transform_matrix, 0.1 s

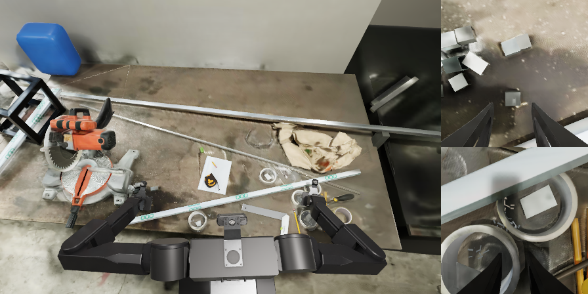R 349 -437 27, 43 -10 -90, -21 -98 0, 28. L 352 414 49, 42 -9 -90, -19 -98 1, 44. Camera -134 36 1385, 52 -1 -86, -3 -100 -1
right matrix: 0.876 -0.208 0.435 0.349 -0.185 -0.978 -0.096 -0.437 0.445 0.004 -0.895 0.027; gripper: 0.028
left matrix: 0.888 -0.192 0.418 0.352 -0.169 -0.981 -0.092 0.414 0.428 0.011 -0.904 0.049; gripper: 0.044

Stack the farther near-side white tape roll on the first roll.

right matrix: 0.876 -0.209 0.434 0.348 -0.186 -0.978 -0.095 -0.437 0.444 0.002 -0.896 0.027; gripper: 0.022
